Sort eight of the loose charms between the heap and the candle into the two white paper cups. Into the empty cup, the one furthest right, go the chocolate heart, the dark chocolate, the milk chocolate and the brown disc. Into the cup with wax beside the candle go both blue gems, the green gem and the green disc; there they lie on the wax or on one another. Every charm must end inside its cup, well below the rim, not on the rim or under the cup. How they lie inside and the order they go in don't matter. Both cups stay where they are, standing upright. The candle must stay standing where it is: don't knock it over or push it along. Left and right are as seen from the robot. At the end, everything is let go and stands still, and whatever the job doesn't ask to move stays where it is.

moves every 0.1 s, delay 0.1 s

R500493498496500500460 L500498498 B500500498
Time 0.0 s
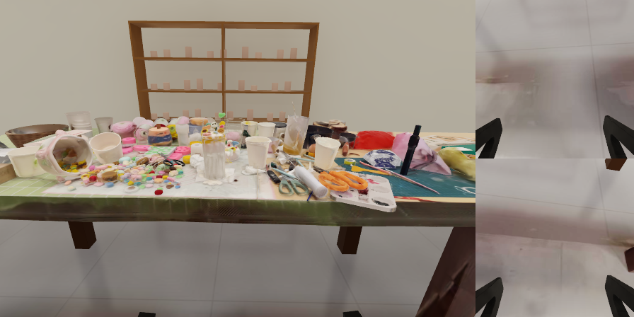C520 R583688367506562579599487502089e578659216 L436686365490559580599514502089e448659213 E500520

R498485496491499501460 L502495496
R498472495487498502460 L502492494499500500500
R502469491488497502477 L502490492498500499500
R501468500491498501493 L502492493
R503468496484497500500e674427552 L502487492e499499495
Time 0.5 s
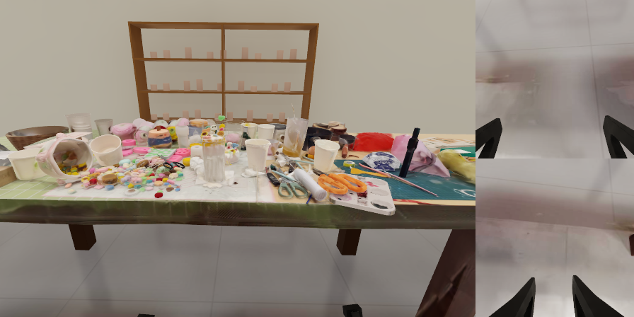C520 R583683365502573569599491506032e587657221 L437685364489559580599514503089e451658212 E500520

R506466490476497500500e685408573 L502485489498500499500e498506494
R507456484469497500500e688386589 L502483486497500499500e497507493
R513448476462497499500e686366601 L501481486497500499500e496508493
R520459472463498497500e672372594 L502484491e496515497
R529462464459499496500e663370593 L502484491498500500500e495525498
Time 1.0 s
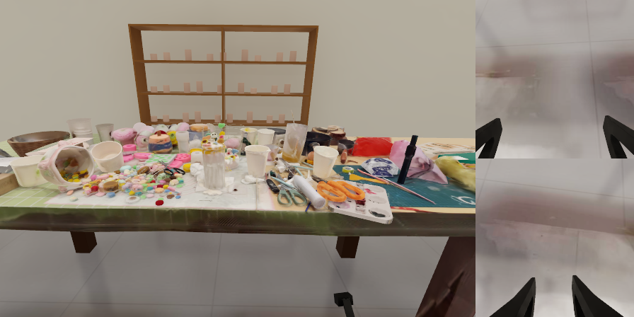C520 R573673370495575565599497512031e608647232 L434682361490562578599512503089e447656210 E500520

R535462455456499495500e660348597 L502486490e495529499
R541460449455500494500e649335591 L502490491499500499500e496525498
R549462449458502492500e634338579 L501499493e498520499
R557462451462504491500e620343568 L502503497e499516501
R564465450464506491500e608347556 L503504499
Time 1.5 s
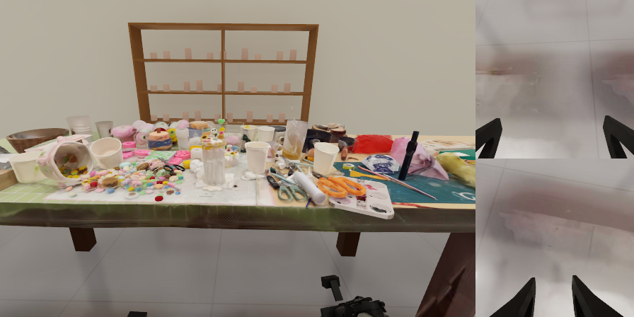C519 R567666375487582556598501521031e632632253 L437674359489564576599512504089e451657211 E500520

R568470449466507491500e597352545 L503503499
R570472451469509491500e587359536 L503501499
R571475455472510491500e577368529 L503500499
R571479459475511491500e568379522 L503500500
R568483462478511492500e559390517 L502501500
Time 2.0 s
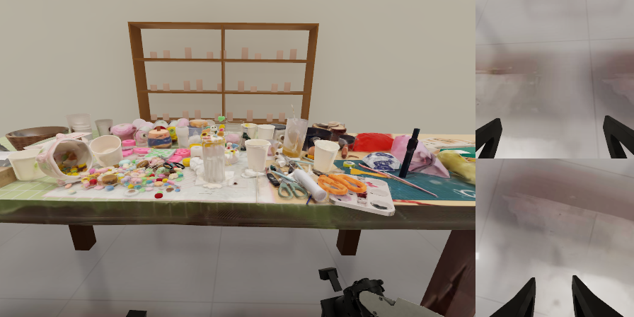C520 R568661368488588545597501523031e644615261 L438674358490564576599512503089e449659210 E500520

R564485466481511493500e551401512
R559473466480510494500e546406509 L500495495499500500500
R553459467480509495500e541407509 L500487491498500500500
R546457472482508496500e535415508 L500488492
R539447473484507497500e532410508 L498489491498500500500
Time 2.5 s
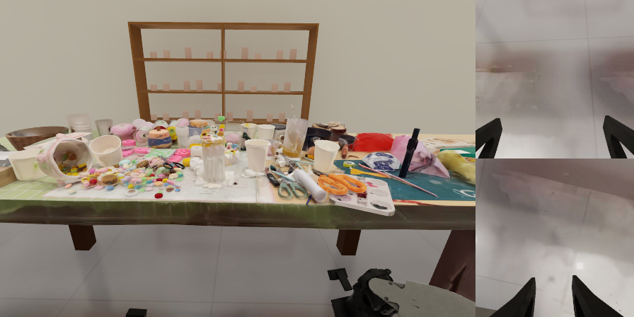C520 R575658362493594534598500521031e653598266 L438670356491565576599511502089e448658209 E500520

R533440472484506498500e529403509 L497487488e405478497
R529435473486505498500e526401506 L495482485496500500500e401467496
R525431474487505499500e524398502 L494475483496501501500e410459496
R523438475489505499500e519401503 L492478485496500502500e425450495
R522436478490505499500e517405500 L493479482496500501500e441449492
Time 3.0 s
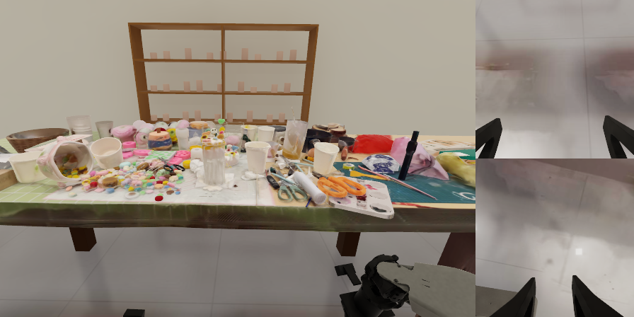C520 R579650358495597525598499520031e657583269 L439667353493566574600509502089e433654207 E500520

R520439479492505499500e516413496 L494482480495500501500e457451490
R517443480493504499500e514422494 L494480481495500501500e472456489
R514449480494503499500e512431492 L494476485
R511452483495503500500e510440491 L498475487498500500500
R507454487499501501500e508448492 L499476486e483459491
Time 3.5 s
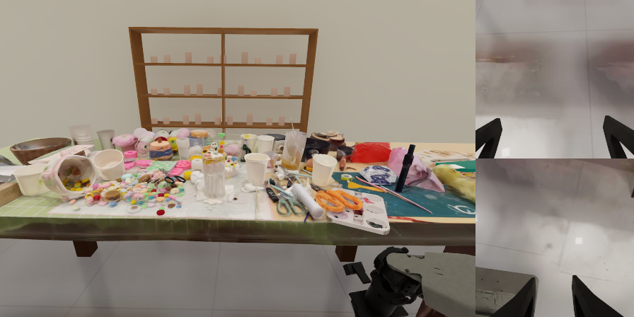C520 R580643350497598518598500518031e659569268 L435669344492571570600509502089e414646201 E500520

R503466495499502500500 L499484491e478457496
R500471497 L495482492498501501500
R498472494498500500500 L493478489497500501500
R498470491497499500500 L495477486497499500500e482458494
R499469491499499500500 L498479485497499500500e477454495
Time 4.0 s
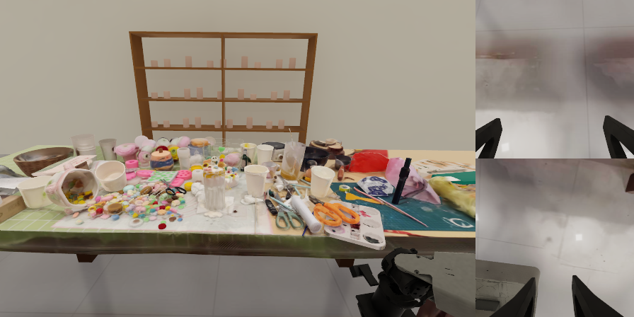C520 R581643351497598517598500517031e660566270 L434675341493573568600508503089e409643200 E500520

R500478494497501500500 L497484491
R501477495 L492480494499500501500
R500474493 L496479489498500500500e483457498
R499470491498500500500 L498478485497500499500e479454497
R498468491 L494477485497500501500
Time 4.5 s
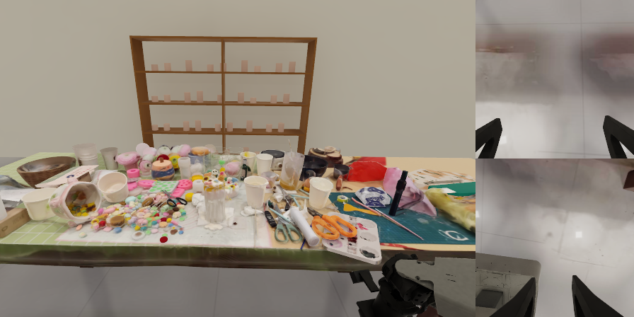C519 R583644345497599516599500517031e663566266 L437680334495576565600505501089e403638197 E500520

R501468492499499500500 L492473489498499501500
R501478494497501499500 L498482492e486458501
R500477495 L500484491e482455503
R500473493 L496479489497500501500
R498470491498500500500 L488472491498499502500
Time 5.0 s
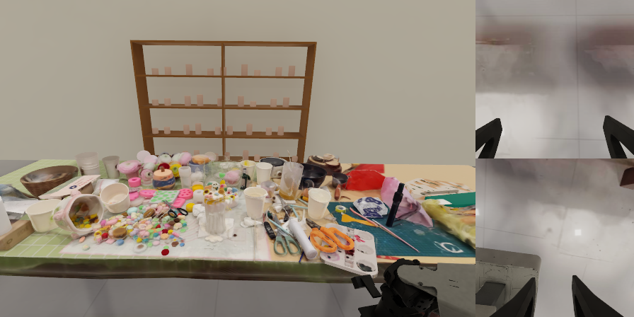C520 R579646344498599515599499517031e658567266 L432686330496579562600504500089e391632197 E500520

R498468491 L494474488498499500500e487457497
R501469492499499501500 L498478484497500500500e486455497
R501478494497501500500 L498484489
R501478494497501499500 L496481493499499501500
R500474492 L497479490498499500500
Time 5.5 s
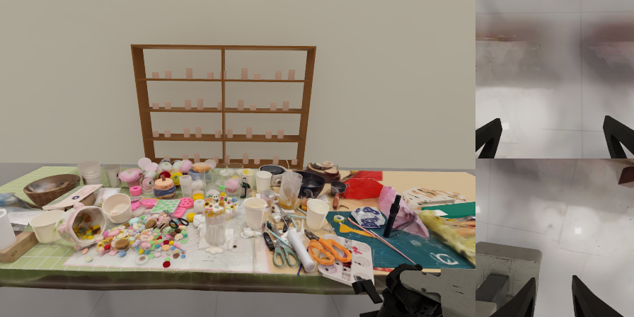C520 R580649339498599513598500517031e660568263 L431690323495580559600506501089e387629194 E500520

R498470491 L498478486497500499500e490459497
R498467492498500500500 L498478485497500499500e488457497
R500468492499499501500 L495475487497500500500
R501477495498501500500 L495481493
R500476496 L498482491
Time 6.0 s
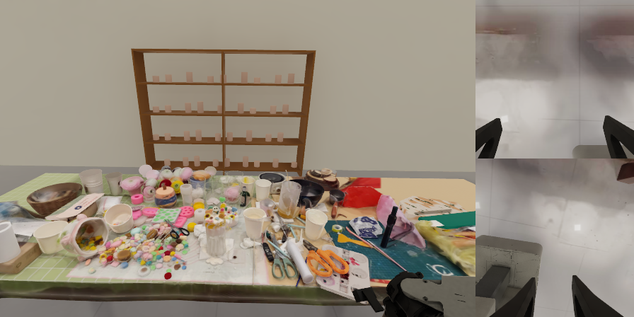C520 R580650335498599512598499518031e661568262 L432693317496583556600504501089e385626192 E500520

R499473494498500500500 L498480488498499500500
R498470491 L497478486497499500500
R499468490497500500500e503471494 L498477486497500499500e492460497
R499468491499499501500 L497476486497500499500e491458498
R501479493497501499500 L495483492
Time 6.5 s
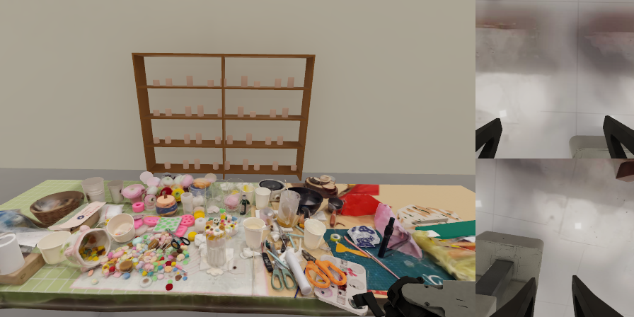C520 R582652332498599511598500519031e664569261 L434699311497585552600502502089e388626190 E500520

R501479494497501499500 L497483491
R499474492 L498480489498499500500
R498469491 L498477487497499500500
R498467492498500500500 L497476486497500500500
R501468492 L497476485497500499500
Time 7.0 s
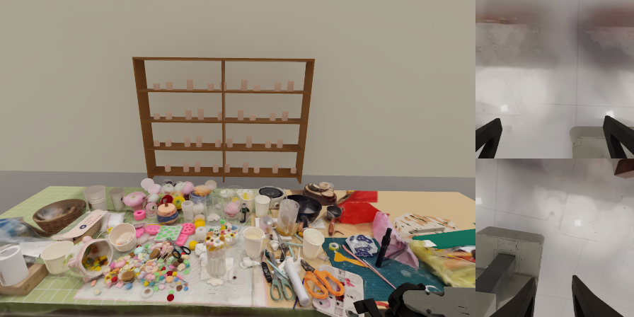C519 R584651331498600509598500519031e667566262 L435701308497587550600502502089e388620190 E500520

R501468493499499500500 L497476485
R500475496498501500500 L498483491
R499475496 L499483491498500500500
R499473493 L497480489
R498470491497500500500 L497477489498499500500
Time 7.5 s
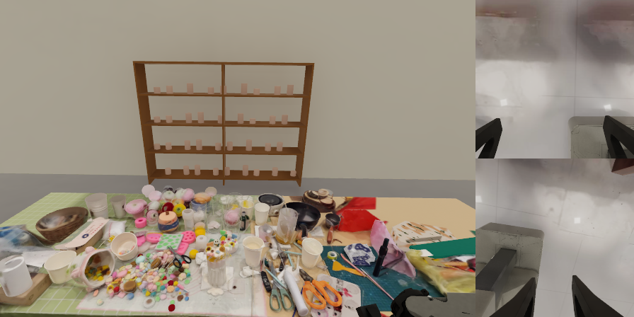C519 R581655327499600508598500518031e663569260 L431708300498589546600501502089e384622185 E500520

R499469491 L498479488497499499500
R500471492 L499483490
R500473495 L498487493
R499476496 L498491494
R499483496 L500492496
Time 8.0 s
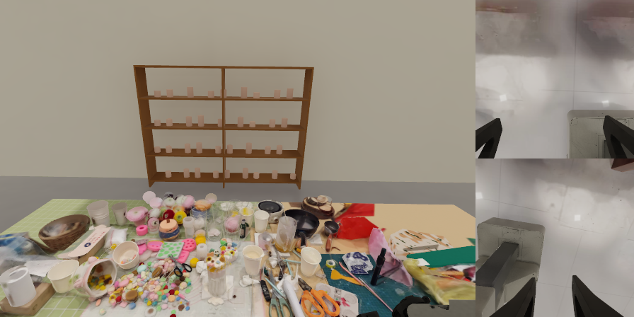C520 R581655324499600506598500519031e664568260 L431713296499590544600500503089e386621184 E500520

R499487496 L499491500499500500500
R499491495498499500500 L498494502
R499492495e500492498 L498496501e501492502
R499490496 L498495501
R500491496 L499496500
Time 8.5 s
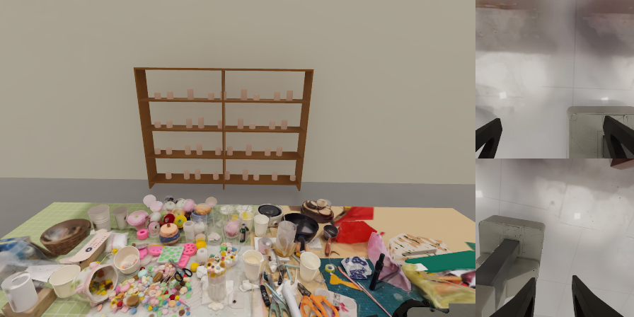C519 R586656324499600505598500520031e670568262 L436717294499591542600500503089e393622183 E500520

R500492496e501490499 L499498500e502493501
R499493497 L499497500
R500496499 L499497502
L499498502
hold
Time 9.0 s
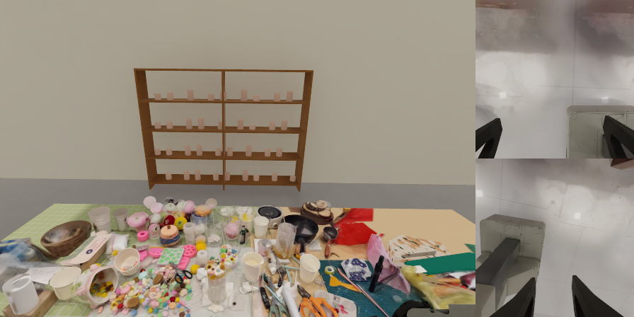C520 R579658323499600505598500520031e663570260 L429721294499591542600500502089e386624184 E500520

E301669
E301669
E337624
E409549
E473508
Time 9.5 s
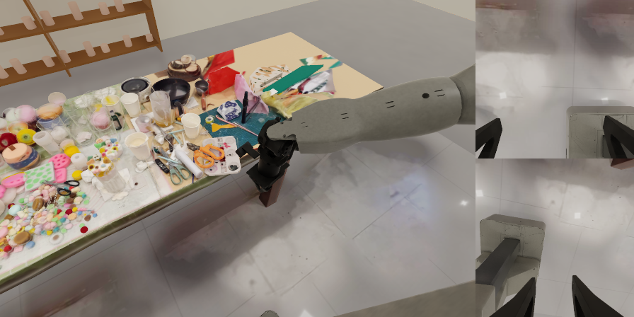C552 R521650343497600503571500571031e625562337 L412712237476591535582500557089e436615121 E465552

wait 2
B504503502
B508506504
B512508505
B515510505
B516511506
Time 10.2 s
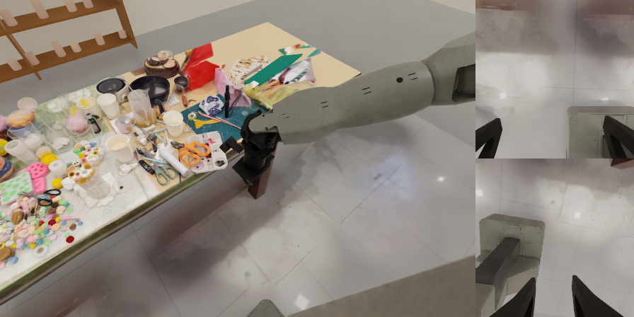C553 R513649343497600503564500577031e617561347 L415712227472590532576500565089e450615114 E460554

B517511506
B517512506
B517512506
B517512506
B516512506
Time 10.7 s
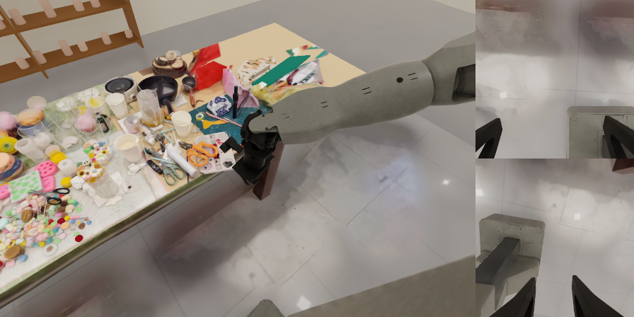C553 R512649340497600503563500578031e616561345 L414711223472590532575500566089e451614110 E460554

B516511506
B516511506
B516511506
B517511506
B517512506
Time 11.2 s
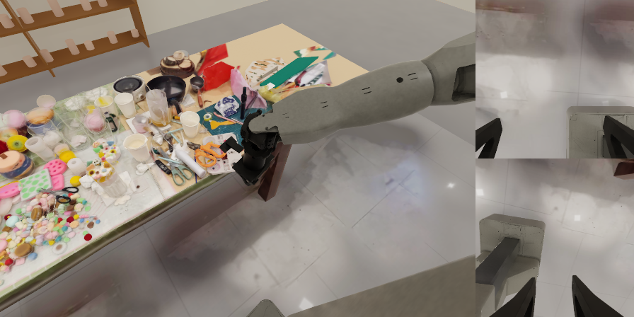C554 R509655339497600503563500578031e613566345 L411717221472590532575500566089e449620109 E460554

B517512506
B517512506
B516511506
B516511506
B516511506
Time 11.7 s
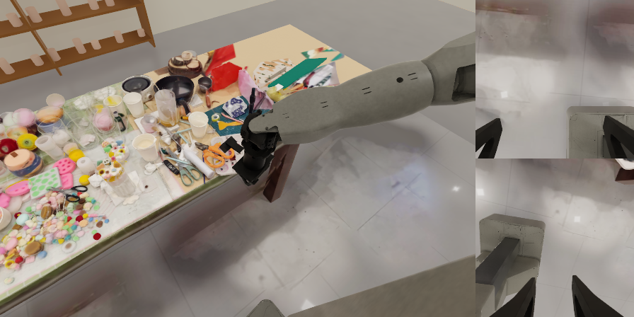C553 R510650344497600503564500577031e614562348 L411712227472590532576500565089e447615114 E460554

B516511506
B517512506
B517512506
B517512506
B517511506
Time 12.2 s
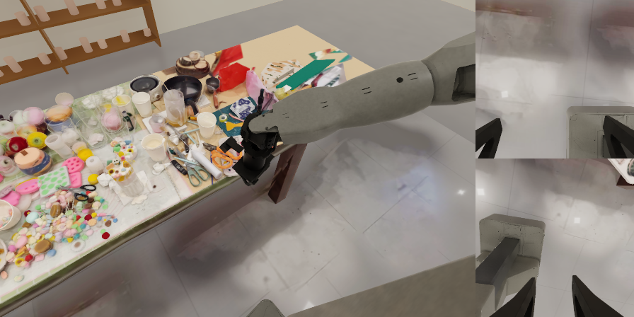C553 R512652343497600503563500577031e616563347 L414714226472590532576500565089e450617113 E460554

B516511506
B516511506
B516511506
B517511506
B517511506
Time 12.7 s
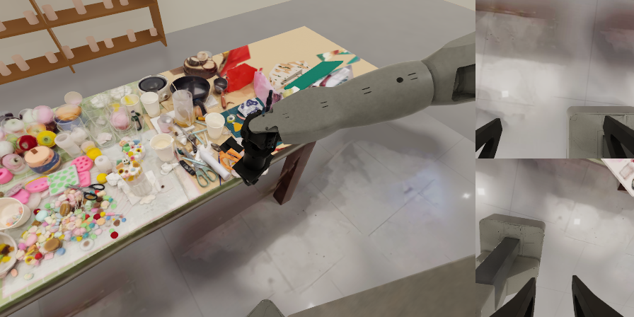C554 R513655341497600503564500577031e617567344 L413718225473590533577500564089e448621112 E460554

B517512506
B517512506
B516512506
B516511506
B516511506
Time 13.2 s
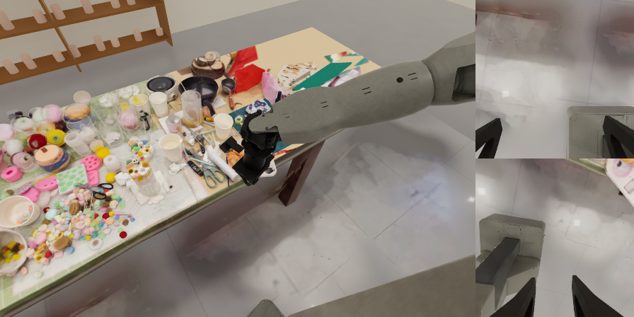C553 R509648343497600503564500577031e613559347 L409710228473590533576500565089e444613114 E460554

B516511506
B517511506
B517512506
B517512506
B517512506
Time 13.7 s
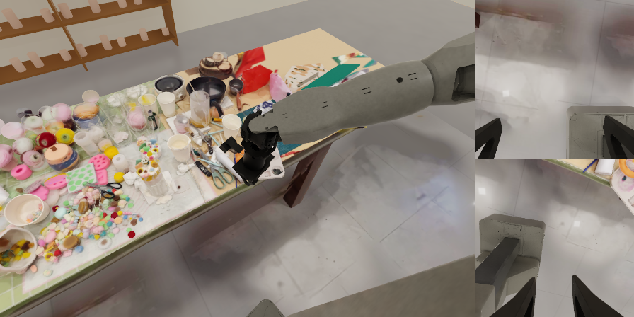C552 R516649346497600503564500576031e620560349 L416711230473590533577500564089e451614117 E460554

B517511506
B516511506
B516511506
B516511506
B517511506
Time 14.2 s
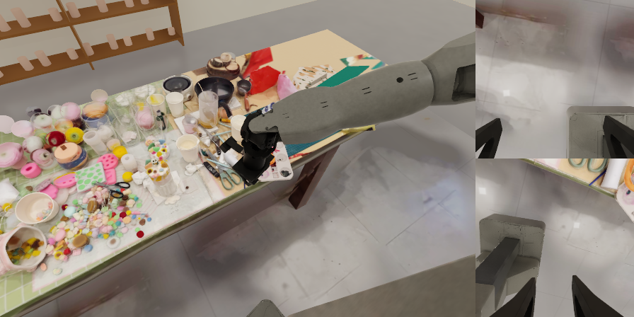C553 R512652343497600503563500577031e616563348 L414714226472590532576500566089e450617113 E460554

B517511506
B517511506
B517512506
B516512506
B516512506
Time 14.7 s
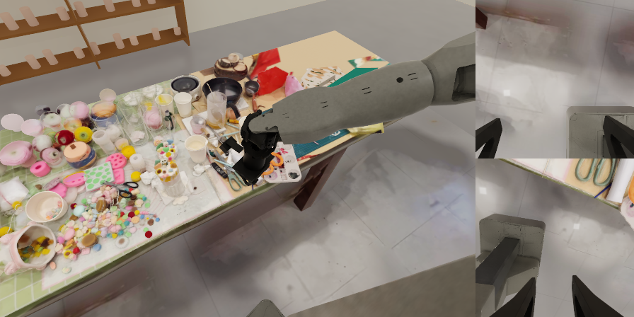C553 R512652342497600503564500577031e616563345 L412714226473590533576500564089e447617113 E460554

B516511506
B517511506
B517511506
B517511506
B517511506
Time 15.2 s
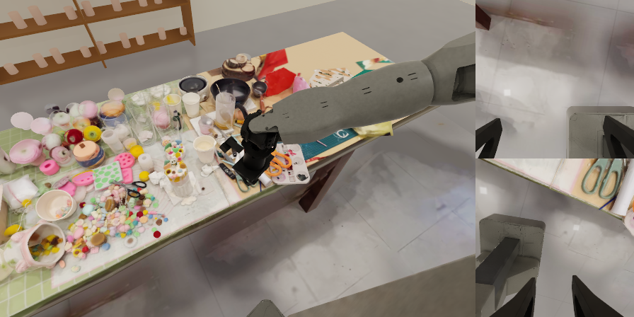C553 R514651342497600503564500577031e618563346 L415713226472590532576500565089e450616113 E460554

B517511506
B516511506
B516512506
B516512506
B517512506
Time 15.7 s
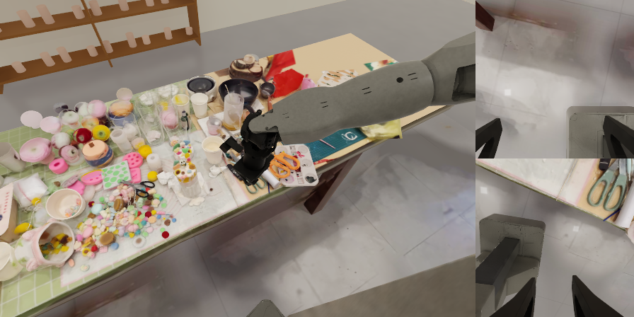C554 R513651341497600503563500577031e617563345 L414713224472590532576500565089e450616111 E460554

B517511506
B517511506
B517511506
B516511506
B516511506
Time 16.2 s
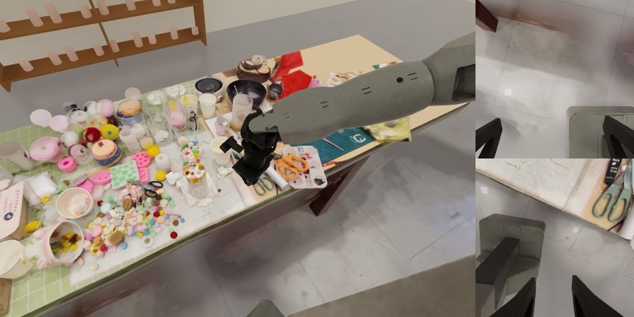C552 R511648344497600503562500579031e615560351 L415711225472590532574500567089e454614113 E460554

B516511506
B517511506
B517511506
B517511506
B517512506
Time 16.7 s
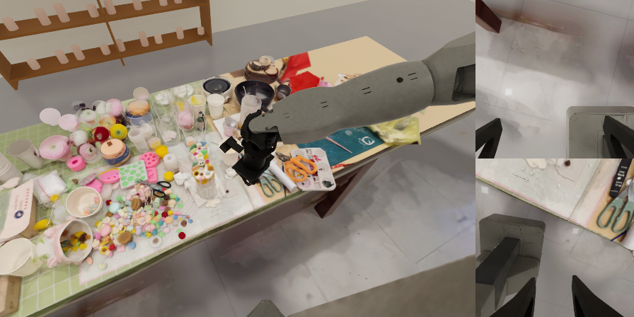C553 R510651343497600503564500577031e614562347 L411713227472590532576500565089e446616114 E460554

B517512506
B517512506
B517511506
B517511506
B516511506
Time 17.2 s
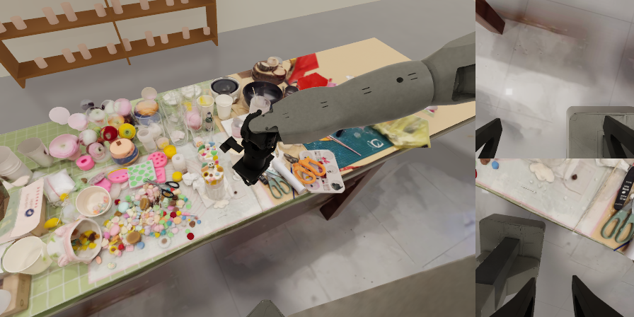C553 R510648346497600503563500577031e614560351 L411710229472590532576500565089e447613116 E460554

B516511506
B516511506
B517511506
B517511506
B517511506
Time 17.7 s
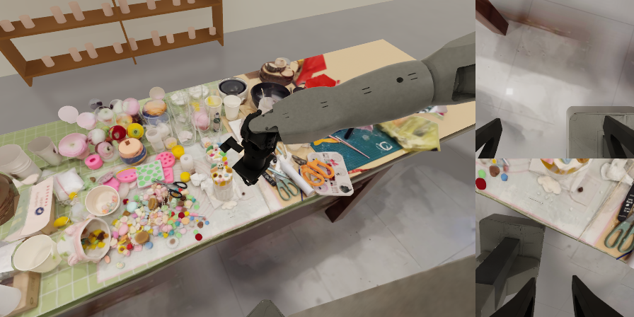C553 R509654340497600503563500578031e613565345 L411716222472590532575500566089e448619110 E460554

B517511506
B516511506
B516511506
B516511506
B517511506
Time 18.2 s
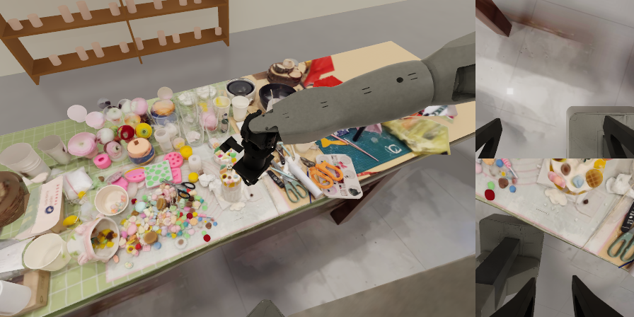C553 R511650345497600503565500576031e615561349 L411712230473590533577500564089e445615117 E460554

B517511506
B517512506
B517512506
B517512506
B517511506
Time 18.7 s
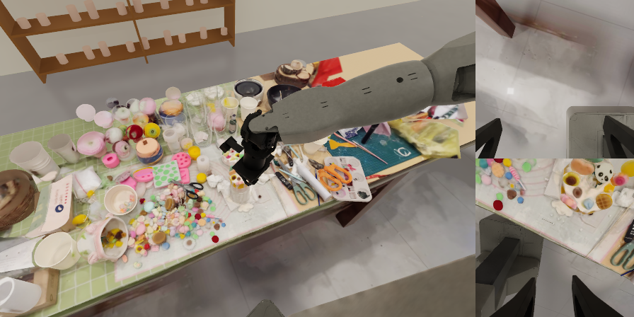C553 R511650339497600503564500577031e615562343 L412712223472590532576500565089e447615110 E460554

B517511506
B517511506
B516511506
B516511506
B516511506
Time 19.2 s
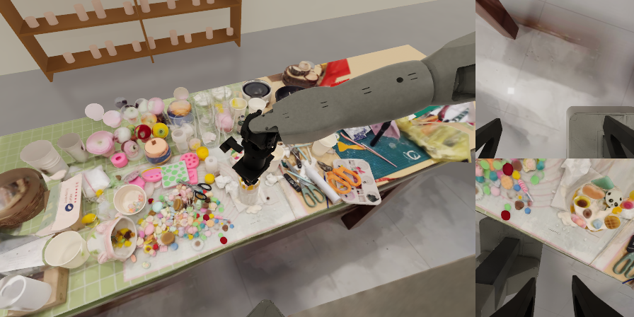C553 R515651346497600503563500578031e619562351 L417713228472590532575500566089e454616116 E460554

B517511506
B517511506
B517511506
B517511506
B517511506
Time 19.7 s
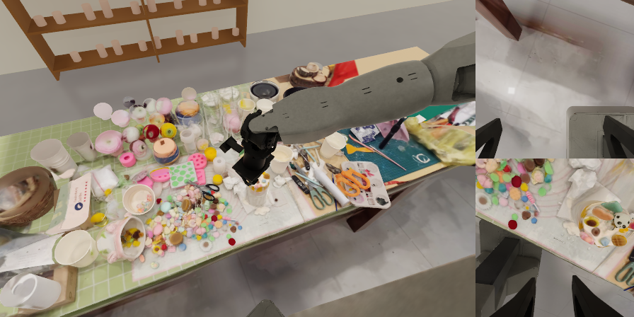C553 R512653343497600503564500577031e616564347 L413715226472590532576500565089e449618113 E460554

B517511506
B517511506
B516511506
B516511506
B516511506
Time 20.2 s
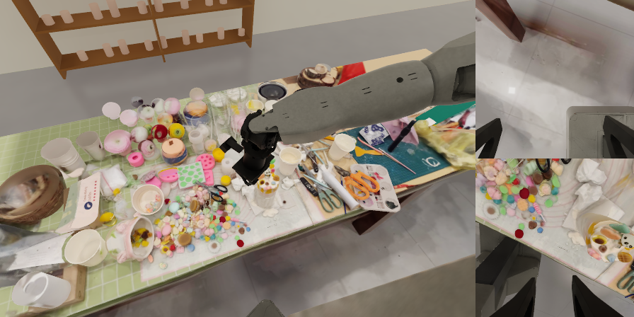C553 R513650341497600503564500577031e617562345 L414713225472590532576500565089e450616112 E460554

B517511506
B517511506
B517511506
B517511506
B513509504
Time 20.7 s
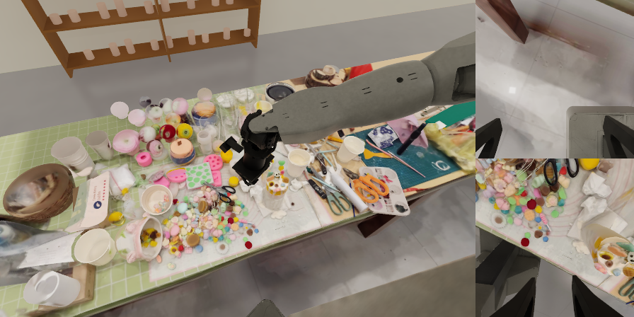C553 R512650341497600503564500577031e616561345 L412712225472590532576500565089e448615112 E460554

B508506503
B505503501
hold
hold
hold
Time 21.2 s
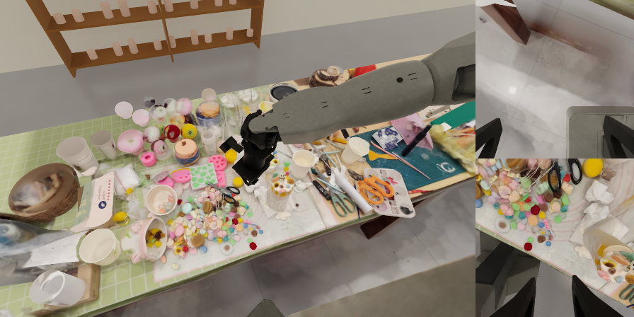C553 R512650341497600503564500577031e616562346 L413712225472590532576500565089e449615112 E460554

hold
R502508497500498500500
R505517494500497500500
R510527489499496499500
R512533485498495498500e504523492
R511533486499495498500e504526491
R511536485499495498500e504527491
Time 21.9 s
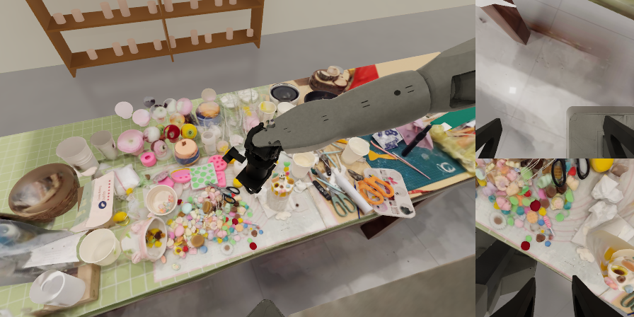C553 R514658339496600503559500581031e617565345 L413712225472590532576500565089e449615112 E460554

R515543482498494497500e503526491
R516547478497493497500e502525491
R515545479498494498500e501523492
R514541480498494498500
R511535483498495498500
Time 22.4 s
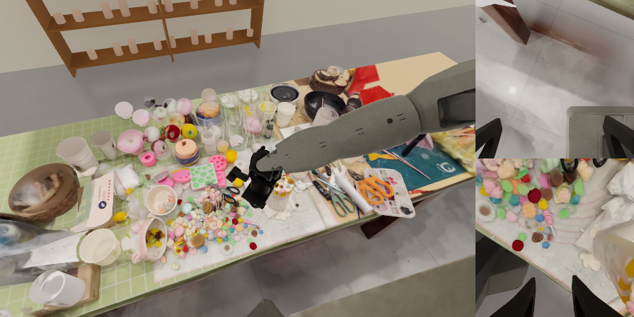C553 R519674333498600502551499586031e618575341 L413712225472590532576500565089e449615112 E460554

R508531488499496499500
R508531488499496499500e499519492
R508531488499496499500e500520491
R510534484498496498500
R511532485498496498500
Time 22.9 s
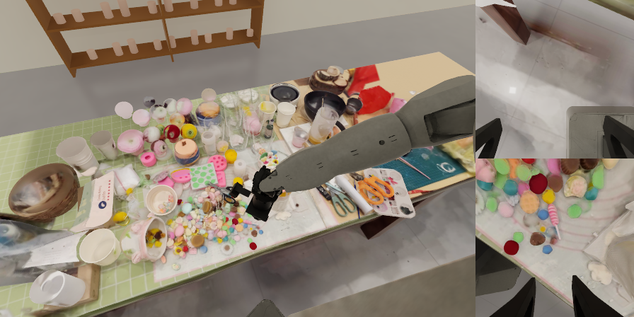C553 R522689330498600502545499590031e617582339 L413712225472590532576500565089e449615112 E460554

R507522488498497499500
R503516495
R500514498e499512494
R499512498e500512494
R503513493
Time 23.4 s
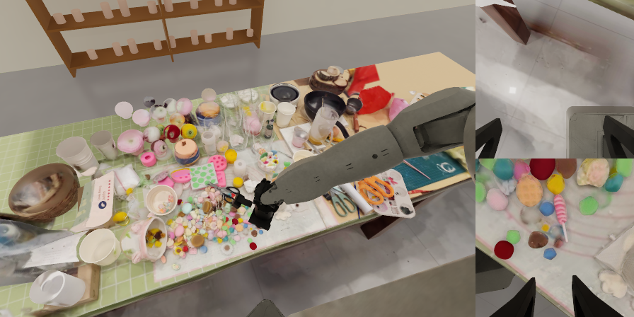C553 R523698328499600502542499591031e616587337 L413712225472590532576500565089e449615112 E460554

R505510493
R503507496
R500507498
R500508498
R500508498
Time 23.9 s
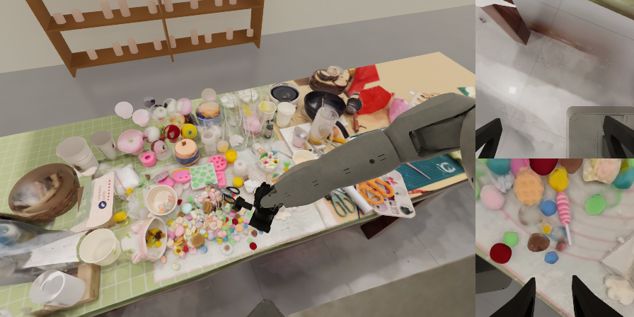C553 R525702326500600501541500591031e616590336 L413712225472590532576500565089e449615112 E460554

R500505497
R501503497
R501502497
R501501498
R501501498
R501501498
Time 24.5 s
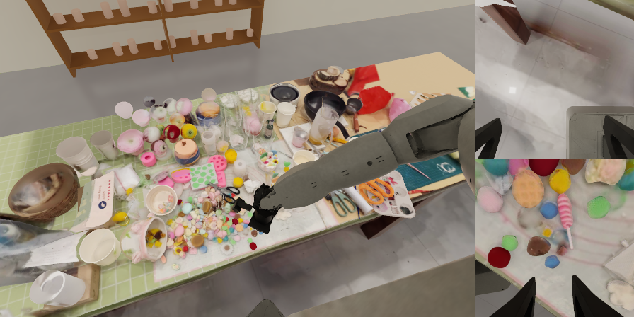C553 R524704326500600500541500591031e615591336 L413712225472590532576500565089e449615112 E460554

hold
hold
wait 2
R503507498
R505514497
R507516495
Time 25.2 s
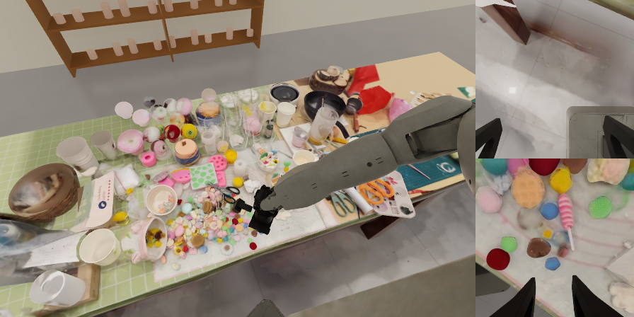C553 R525706326499600501541500591031e615591336 L413712225472590532576500565089e449615112 E460554

R505509496
R501506499
R499507501e500508495
R499507501e500509494
R501508496
